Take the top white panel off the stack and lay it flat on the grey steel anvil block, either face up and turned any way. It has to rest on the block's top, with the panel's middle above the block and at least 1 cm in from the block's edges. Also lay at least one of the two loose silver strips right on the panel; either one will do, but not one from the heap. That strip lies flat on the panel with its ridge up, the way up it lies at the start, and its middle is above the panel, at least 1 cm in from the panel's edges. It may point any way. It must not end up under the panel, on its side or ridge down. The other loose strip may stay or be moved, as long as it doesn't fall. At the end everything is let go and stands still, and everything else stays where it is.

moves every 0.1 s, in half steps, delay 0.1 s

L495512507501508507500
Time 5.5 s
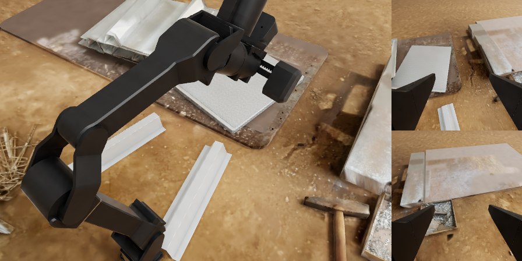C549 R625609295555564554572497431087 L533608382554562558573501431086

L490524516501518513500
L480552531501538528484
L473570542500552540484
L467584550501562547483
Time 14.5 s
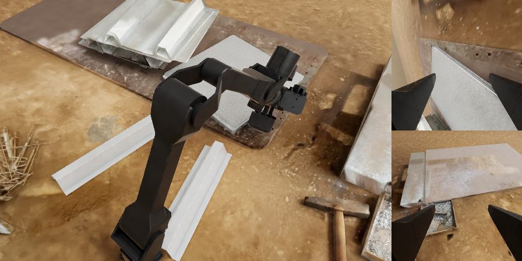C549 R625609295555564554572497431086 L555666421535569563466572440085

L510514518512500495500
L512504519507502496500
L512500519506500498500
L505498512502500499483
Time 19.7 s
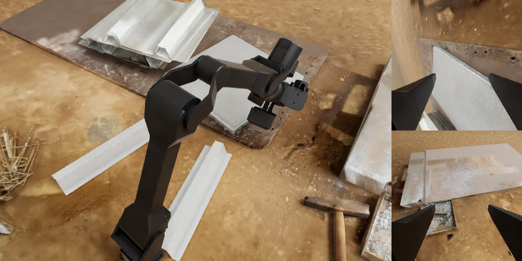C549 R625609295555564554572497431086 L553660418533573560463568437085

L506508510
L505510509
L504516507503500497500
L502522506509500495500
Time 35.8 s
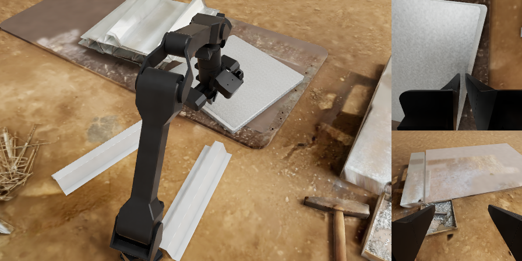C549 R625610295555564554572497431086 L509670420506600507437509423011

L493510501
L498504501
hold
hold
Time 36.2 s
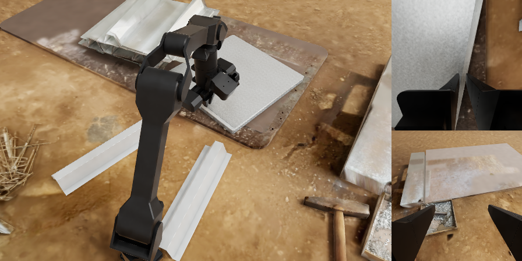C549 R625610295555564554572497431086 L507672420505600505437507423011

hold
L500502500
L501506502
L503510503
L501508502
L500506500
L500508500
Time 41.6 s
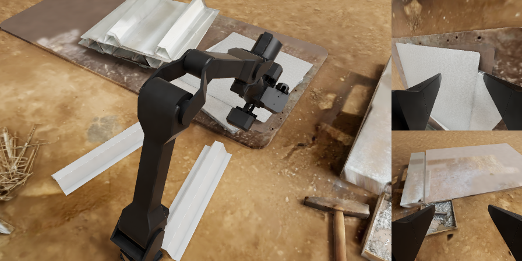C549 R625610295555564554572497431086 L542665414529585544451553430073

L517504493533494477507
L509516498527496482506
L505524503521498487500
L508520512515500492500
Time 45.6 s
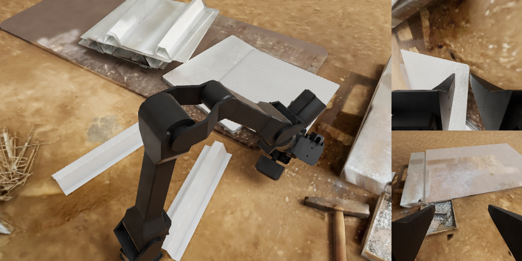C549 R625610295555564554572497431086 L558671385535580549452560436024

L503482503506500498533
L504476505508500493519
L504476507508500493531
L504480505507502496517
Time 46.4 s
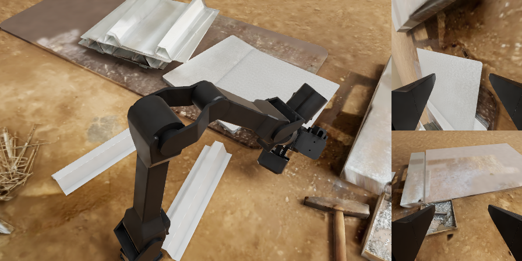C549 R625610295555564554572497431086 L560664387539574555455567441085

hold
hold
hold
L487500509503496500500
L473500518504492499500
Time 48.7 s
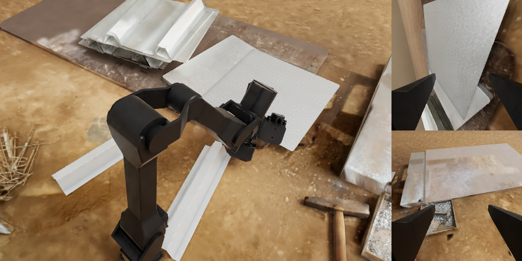C549 R625610295555564554572497431086 L538665402532562572474579444085

L500512500
L500510500
L500506503
L502504506
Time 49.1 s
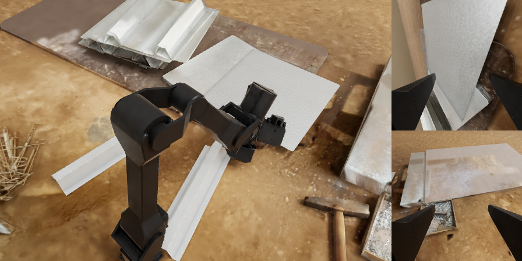C549 R625610295555564554572497431086 L538667402532562572473579444085

L504504507
L504502507
L502502506
L504502507
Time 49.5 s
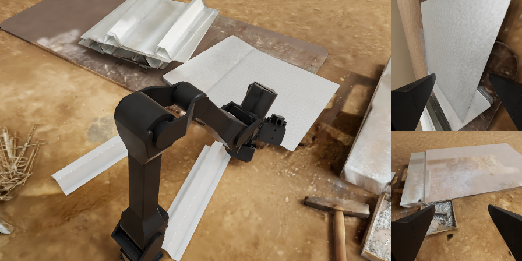C549 R625610295555564554572497431086 L539667403532562572473579444085

L504502507
L504502507
L502504506
L502508506
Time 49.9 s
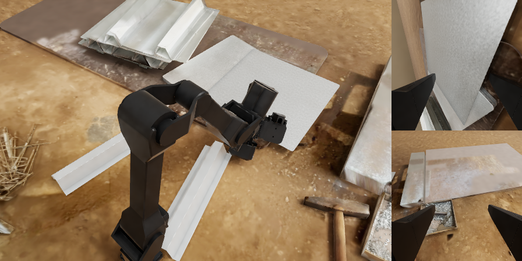C549 R625610295555564554572497431086 L539668405532562572473579444085

L501506504
L501506502
L498510501
L500510500
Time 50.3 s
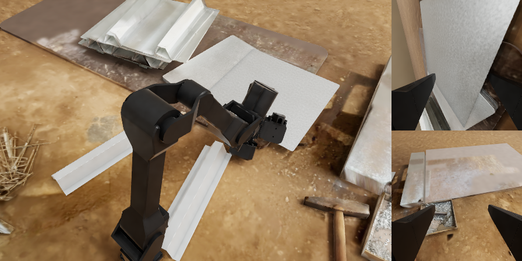C549 R625610295555564554572497431086 L540669405532562572474579444085

L500510500
L500500500
L500500500
hold
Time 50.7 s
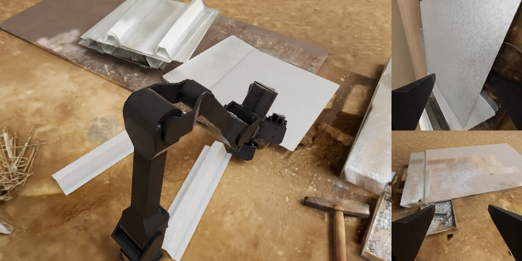C549 R625610295555564554572497431086 L540669406532561572474579445085

L499504498
hold
L499500498506500498500
L499498498512500495500
L500496500519500491500
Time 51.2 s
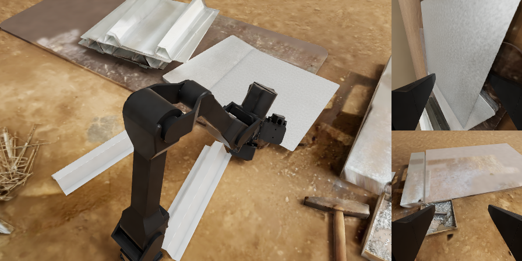C549 R625610295555564554572497431086 L540669405533559573475580446085

L501494504522500489500
L503494513519500491500
L509496519513500494500
L509494519507500496494
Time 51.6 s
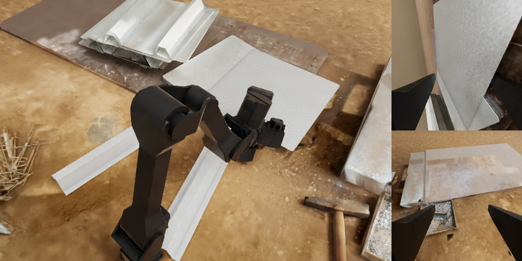C549 R625610295555564554572497431086 L541668407537547580480588457085

L508492515506500498494
L502484506506500498479
L500472503509500495485
L499468498513500494470
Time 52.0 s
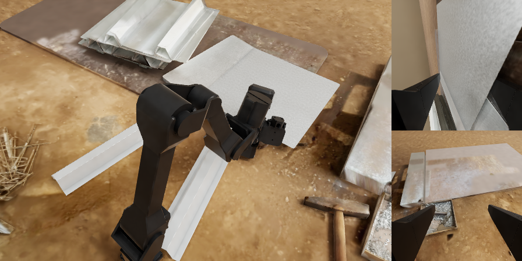C549 R625610295555564554572497431086 L541667409537544582481590461062

L497466497513500494487
L496468495512498495466
L497466497513498494487
L496470498512500495477
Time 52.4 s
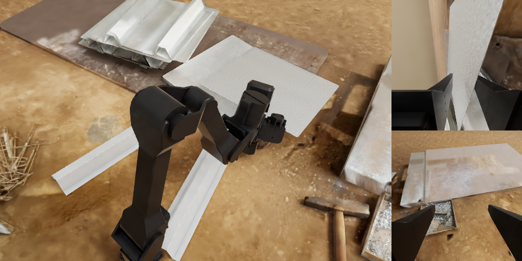C549 R625610295555564554572497431086 L541661408539536585484593468020

L499472498509500495500
L499482498506500498487
L499488498
L500482500509500495500
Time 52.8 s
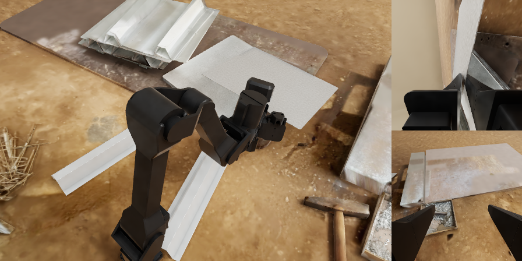C549 R625610295555564554572497431086 L541657408540530587486595473003

L501474502512500492500
L501458502522500489498
L503444500528500486498
L509430495529500485498
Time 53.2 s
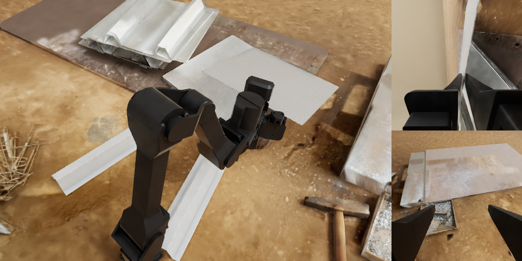C549 R625610295555564554572497431086 L541652408541520589490598483003

L512424492529498485498
L516426488528498486500
L518424487528500486495
L512442489520500490493
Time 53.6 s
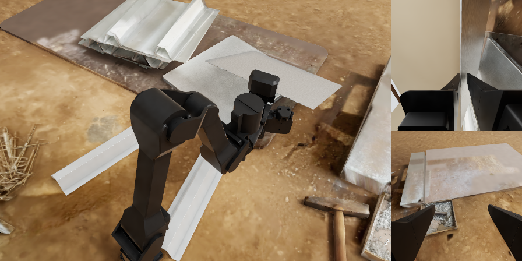C549 R625610295555564554572497431086 L544639406542500591499600501008

L509456492515500492492
L503474497506500495492
L500484500
L500488500
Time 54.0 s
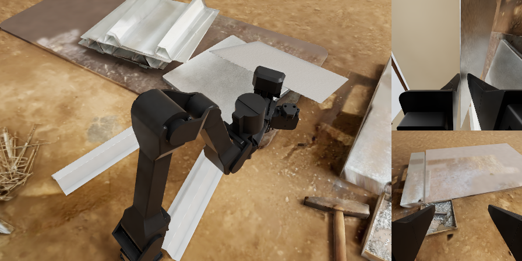C549 R625610295555564554572497431086 L545633405542492591501600508009

L500488500
L500490500
L500488500
L501492502
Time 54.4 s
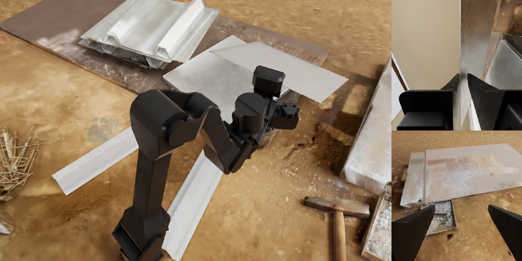C549 R625610295555564554572497431086 L545633405542492591502600508009

L501494502
hold
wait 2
L509496495501506502492
L519490488501510502492
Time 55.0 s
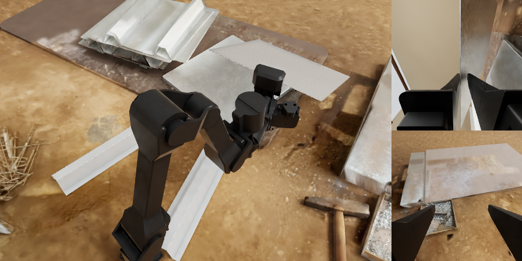C549 R625610295555564554572497431086 L546632405542491590503600509009

L541480477502524499492
L557472468502534499492
L566476460502540499492
L567480455502542499492
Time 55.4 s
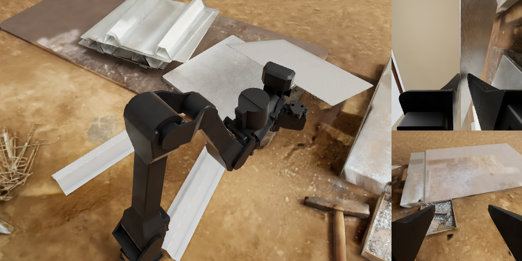C549 R625610295555564554572497431086 L554628401557490582505599509009

L564490449500542500492
L563492447500542500492
L559498443500542500492
L555498441502542499492
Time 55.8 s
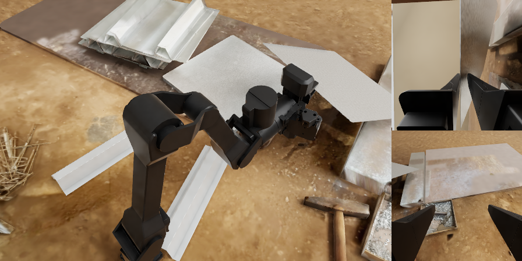C549 R625610295555564554572497431086 L567627391578490562508600506009

L549502435500544500492
L544504435500544500492
L536516441500538503492
L532526448500532506492
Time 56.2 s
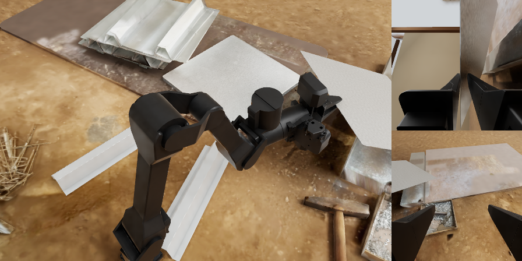C549 R625610295555564554572497431086 L576628378593490537510600502009

L520542469498518507492
L510558484498510510492
L502570496498504513492
L502574499496502514492
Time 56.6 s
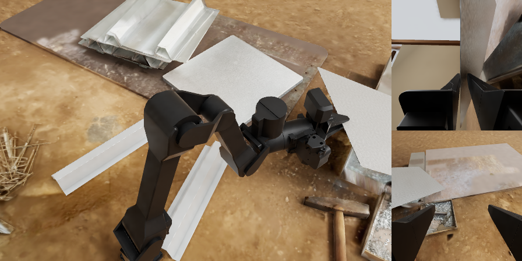C549 R625610295555564554572497431086 L580636373597495525505600500008

L502576499495500515492
L502572499493500517494
L500560500495500518504
L497554500494500521500
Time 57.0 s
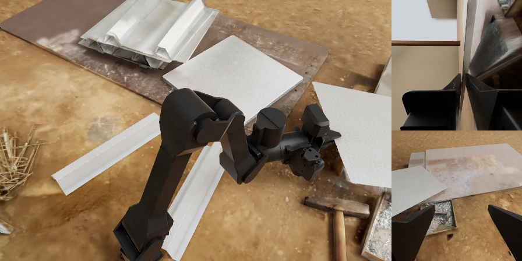C549 R625610295555564554572497431086 L580649373597505525495600498005

L497542500496500520515
L497534500496500520511
L499526498496500517527
L499522498496500517519
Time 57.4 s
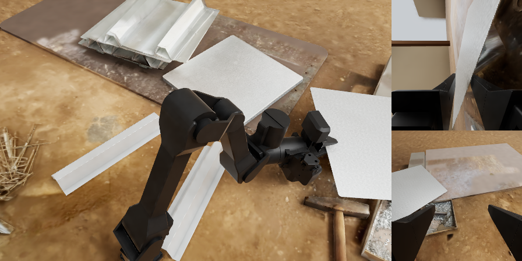C549 R625610295555564554572497431086 L579656373595518525483598495026

L499522498496500517530
L496522498495500518516
L495522497495500518526
L495522497495500518513
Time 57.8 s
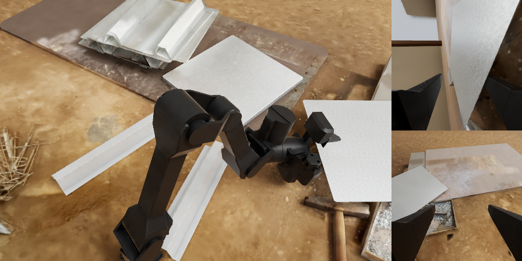C549 R625610295555564554572497431086 L579659373593529524472596492066

L485518495495500515517
L472516493496500514506
L458514489496500514506
L453510486496502511500
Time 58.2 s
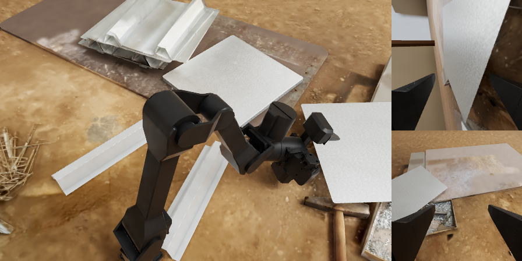C549 R625610295555564554572497431086 L575661372590537524464593490086

L460510488497500508500
L471510491497500505500
L486510493
L493510498
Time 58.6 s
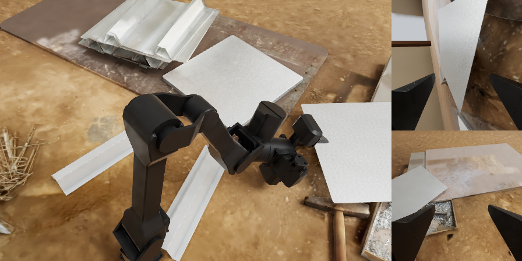C549 R625610295555564554572497431086 L569661370588541523461591489086

L497508497
L497508497
L497510497
L497510497
L497506500
L499504498
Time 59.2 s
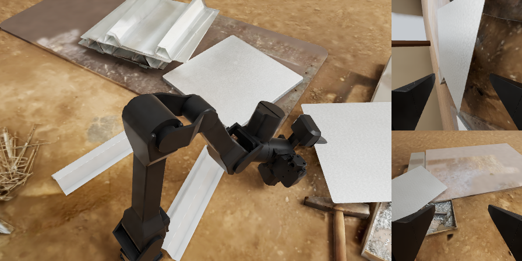C549 R625610295555564554572497431086 L568662370588541523460591488086

hold
hold
hold
L493488498494496505500
L486476496489492509500
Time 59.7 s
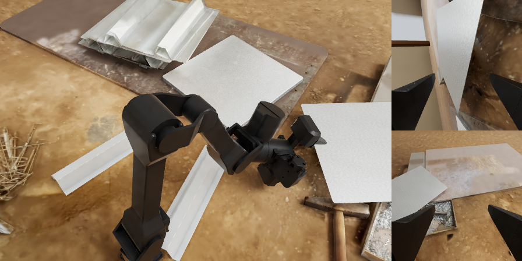C549 R625610295555564554572497431086 L568662370588542522460591488086

L469456495475480514500
L454446493462470517500
L437458495451458514489
L427478495446448508489
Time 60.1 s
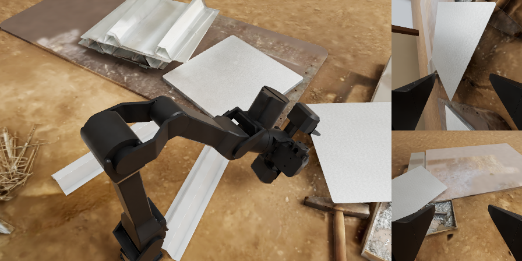C549 R625610295555564554572497431086 L561654368579556526454581464081

L421494495443438502494
L417506493443434499500
L413512492446430497500
L410512489448428495500
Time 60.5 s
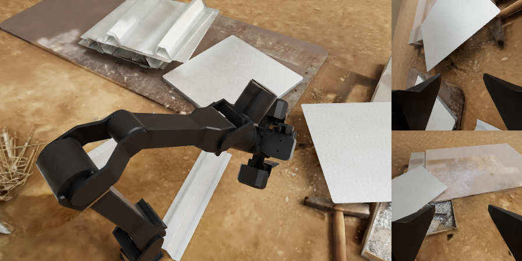C549 R625610295555564554572497431086 L545653367565569533478558422068

L409514484452426494500
L406516481454424496500
L407516476457422493500
L405516474461420492500
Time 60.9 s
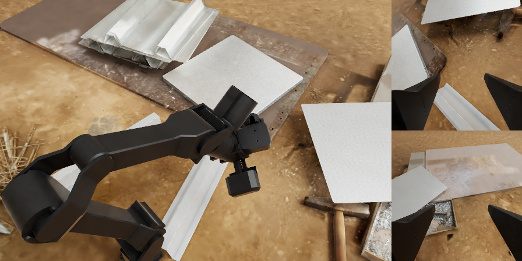C549 R625610295555564554572497431086 L527656364548579539526529408070

L405518471465418491500
L404518470468418491500
L411524469474424491500
L420530469478430493500
